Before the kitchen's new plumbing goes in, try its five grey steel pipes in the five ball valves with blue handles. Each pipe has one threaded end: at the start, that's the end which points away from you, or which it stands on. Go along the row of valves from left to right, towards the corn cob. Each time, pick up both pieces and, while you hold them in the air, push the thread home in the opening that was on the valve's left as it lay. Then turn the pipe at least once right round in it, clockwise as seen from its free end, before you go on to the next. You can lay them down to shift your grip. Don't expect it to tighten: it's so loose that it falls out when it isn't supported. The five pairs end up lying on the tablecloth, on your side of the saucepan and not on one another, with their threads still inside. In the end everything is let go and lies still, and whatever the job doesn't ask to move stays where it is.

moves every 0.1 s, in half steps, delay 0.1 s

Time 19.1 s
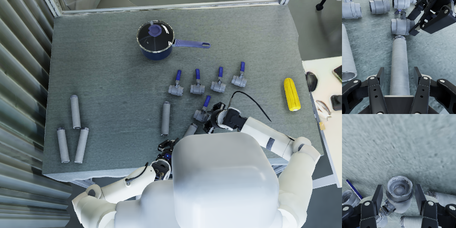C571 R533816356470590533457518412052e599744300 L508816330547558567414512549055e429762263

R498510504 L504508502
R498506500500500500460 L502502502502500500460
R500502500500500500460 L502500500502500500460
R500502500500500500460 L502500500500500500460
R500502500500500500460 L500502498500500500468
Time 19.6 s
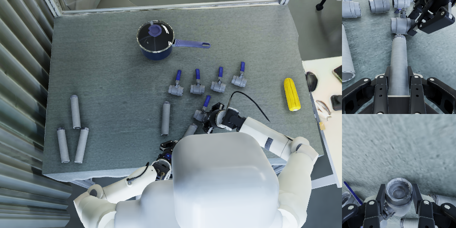C571 R532817356470590533457518412043e598745300 L508817331547557568414512549033e430762263

R500502500500500500460 L500502498500500500468
L500502500500500500468
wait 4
R502482498 L496474498
R504462496 L494446496
R502448500 L498440502505496488490
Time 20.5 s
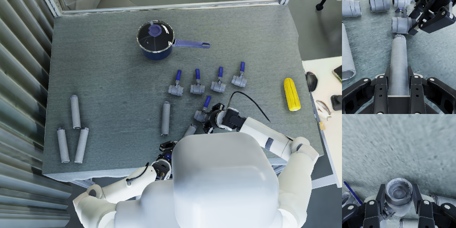C571 R533815355471590532457517411043e600744299 L508813329546559566414512549033e429762262

R500444504 L499450508505494478490
R498452506509492509490 L498470504504490470490
R495460508517486515490 L500478504504488464490
R502468506519486515490 L500486500500488462490
R500470502519486515490 L500484502500490462490
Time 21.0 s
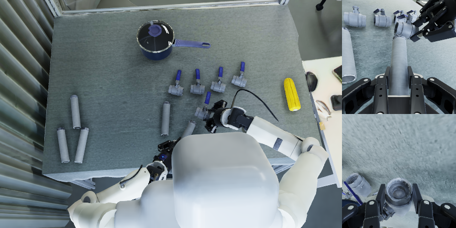C571 R533805356461584537462522410043e606741298 L508807330554544572416535542033e427762256

R500466504521486515490 L500480504499492460490
R502464504519486515490 L498478504497494460490
R502464504519486513490 L498478506496496462490
R502462506521486513490 L496478506494498462490
R500460506521486515490 L496474506492498461490
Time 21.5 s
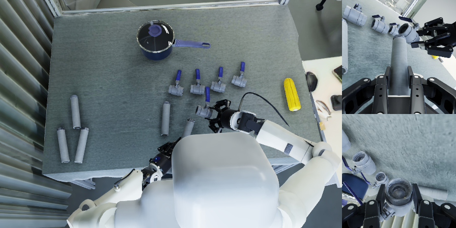C571 R533798356445571545471534410043e613738293 L509803330564526572433565536033e427762251

R502460506521488513490 L496472506492498463490
R502458506523488514490 L498470506492500463490
R499456508523488514490 L497470508490502463490
R501454510523488512490 L497468508488502463490
R501452510523488514490 L495466508488502463490
